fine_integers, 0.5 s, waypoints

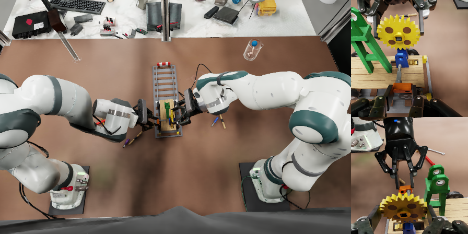R 286 -22 142, -9 81 -58, 100 5 -8, 75. L 275 72 103, 8 -70 -71, -100 -7 -4, 33. Camera -154 -9 1117, 41 -2 -91, -3 -100 2
28610,-2218,14187,-16146,-16383,-7470,7519,27495,7203,10301,18236,-17356,7990,3315

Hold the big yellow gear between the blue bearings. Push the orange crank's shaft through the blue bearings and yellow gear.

28751,-1972,13301,-15911,-15654,-6906,3585,27482,6664,10564,18369,-17053,7240,0
